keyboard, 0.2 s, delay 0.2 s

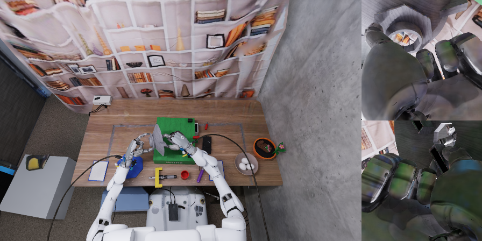R -111 1039 444, -93 34 10, 15 64 -76, 13, tips -46 -152 228, -44 -171 228, -19 -137 132, 1 -142 128, 18 -151 119. L -180 1066 446, 94 18 29, -26 -18 95, 83, tips -90 118 221, -92 217 220, -42 139 132, -21 145 131, -2 149 119. Camera 1304, 1 87 49, 100 -1 0

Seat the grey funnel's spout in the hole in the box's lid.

R> d1 f1 w1 i2 l3 x13 L> a8 r1 s2 z4
